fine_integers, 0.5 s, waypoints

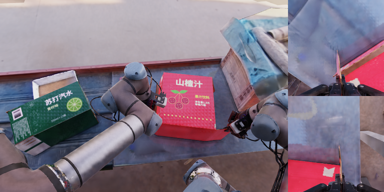R 310 -385 160, 2 29 -96, -100 9 0, 3. L 406 -29 160, -19 -18 -97, 67 -74 0, 3. Camera 60 25 995, 48 -4 -87, -8 -100 0
31038,-38528,16031,-19671,21462,2984,280,40601,-2897,16010,28186,10940,-3716,265

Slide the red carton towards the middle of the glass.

30048,-25876,15841,-16872,23495,2537,10,47730,6407,15902,29532,7532,-3916,0
